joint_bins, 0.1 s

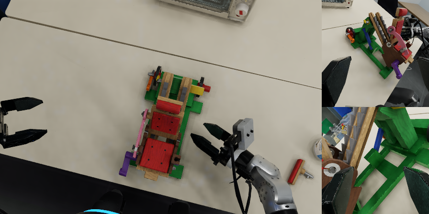R joints -33 -70 36 -1 94 17 38, 294 -104 91, 43 88 -22, 65 -47 -61, 57. L joints 4 78 54 -2 -67 67 -72, 223 226 219, 47 -85 -24, -72 -53 46, 81. Camera 143 -40 808, 25 6 -97, 23 -97 0

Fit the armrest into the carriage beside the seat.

139 123 125 121 127 117 116 181 128 128 128 128 128 128 128 255
